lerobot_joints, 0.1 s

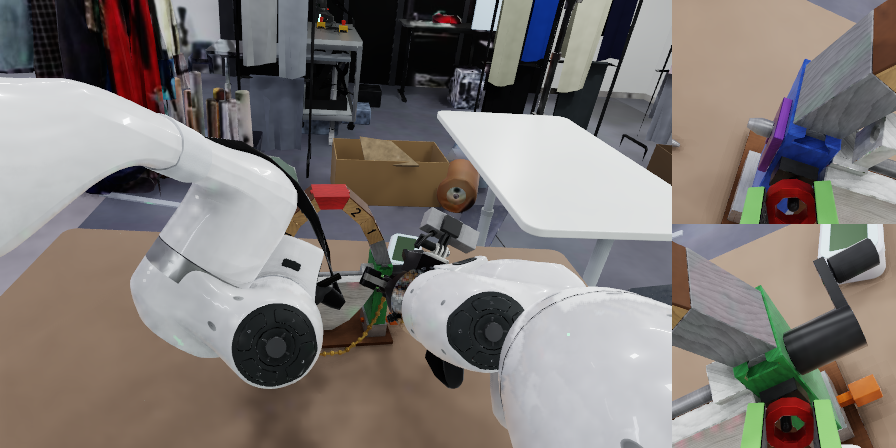R joints -50 -53 79 -152 -40 203 116, 488 -101 145, 86 11 -50, -9 -93 -36, 27. L joints 12 -14 -58 -143 82 144 -148, 461 87 143, 85 11 -52, 34 -87 37, 27. Camera -115 16 593, 87 -3 -49, -1 -100 6
{"right_j1.pos": -50.2, "right_j2.pos": -52.7, "right_j3.pos": 78.7, "right_j4.pos": -152.1, "right_j5.pos": -39.9, "right_j6.pos": 203.2, "right_j7.pos": 116.3, "right_grip.pos": 30, "left_j1.pos": 12.3, "left_j2.pos": -13.7, "left_j3.pos": -58.1, "left_j4.pos": -142.6, "left_j5.pos": 82.5, "left_j6.pos": 144.4, "left_j7.pos": -147.7, "left_grip.pos": 30}

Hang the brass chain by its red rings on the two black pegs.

{"right_j1.pos": -52.6, "right_j2.pos": -52.9, "right_j3.pos": 80.4, "right_j4.pos": -150.9, "right_j5.pos": -39.5, "right_j6.pos": 204.3, "right_j7.pos": 116.3, "right_grip.pos": 0, "left_j1.pos": 13.2, "left_j2.pos": -11.9, "left_j3.pos": -58.5, "left_j4.pos": -141.7, "left_j5.pos": 84.2, "left_j6.pos": 143.5, "left_j7.pos": -148.4, "left_grip.pos": 0}
